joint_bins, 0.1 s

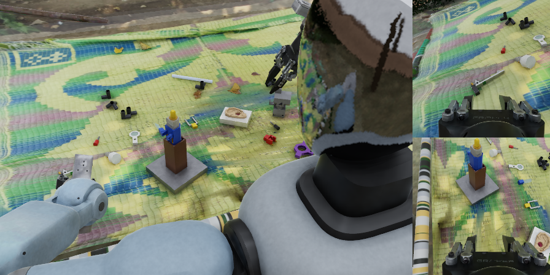R joints 59 40 -87 77 53 -24 -67, 568 -194 267, 11 49 -86, 99 -16 4, 44. L joints -24 -9 78 -116 -81 17 -39, 548 379 104, 81 11 -58, -13 -93 -35, 44. Camera -243 272 883, 71 -24 -66, -32 -95 0

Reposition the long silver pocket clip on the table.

128 128 128 128 128 128 128 108 132 124 128 131 118 116 118 108
